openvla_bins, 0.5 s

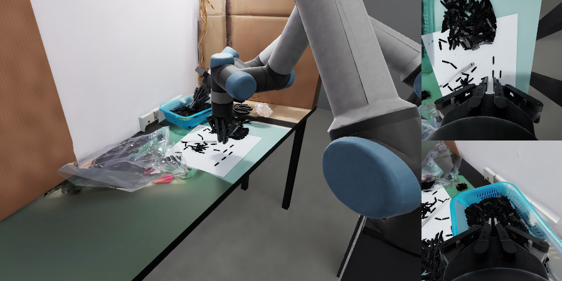R -79 -164 1236, -59 79 15, -40 -46 80, 5. L 45 -9 982, 3 84 54, 80 30 -52, 14. Camera 549, 0 -86 -50

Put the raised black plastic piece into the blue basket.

127 128 132 129 131 129 0 130 132 127 125 126 130 42
